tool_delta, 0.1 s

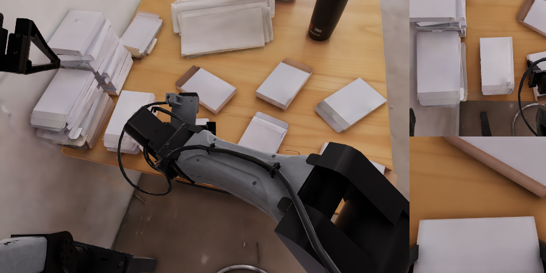R -86 530 297, 5 71 70, 100 -1 -6, 86. L -300 248 276, 10 89 44, 98 0 -22, 98. Camera 546, -9 88 46, 100 10 0

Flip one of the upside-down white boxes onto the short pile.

R507500493500500500497 L502507502499501498500
